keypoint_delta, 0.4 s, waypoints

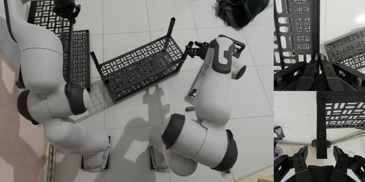R 322 819 581, -41 49 77, -89 -1 -46, 55. L -313 658 614, 0 100 -1, 100 0 8, 4. Camera 1190, 1 94 35, 100 -1 0

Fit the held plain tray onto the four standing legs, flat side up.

R501432446486499500482492488 L535429443530485564540493559
